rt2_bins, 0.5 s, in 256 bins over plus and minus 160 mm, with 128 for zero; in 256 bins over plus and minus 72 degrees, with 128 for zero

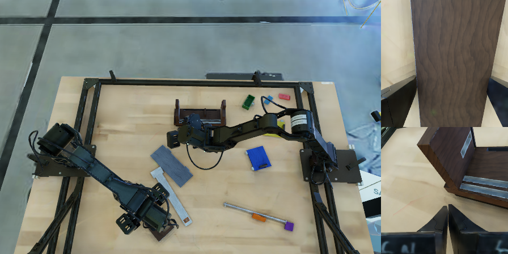R 123 68 40, 55 56 -62, 41 -83 -38, 0. L -182 175 23, 0 -2 -100, -70 71 -1, 70. Camera -311 15 1023, 42 1 -91, 2 -100 0

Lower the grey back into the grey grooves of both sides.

0 128 128 128 128 128 128 255 128 129 122 128 128 128 76
